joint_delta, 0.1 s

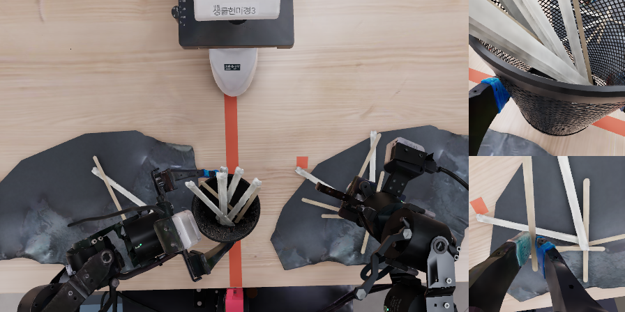R joints -1 13 1 89 22 -23 -73, 243 -190 57, 20 6 -98, -40 -91 -14, 5. L joints -18 -36 67 68 -18 -22 -26, 236 6 84, 32 -88 -35, -94 -34 0, 85. Camera 299 -10 706, 1 0 -100, -4 -100 0

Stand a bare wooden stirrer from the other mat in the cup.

R470504506554507510507495 L500500500500500500500459
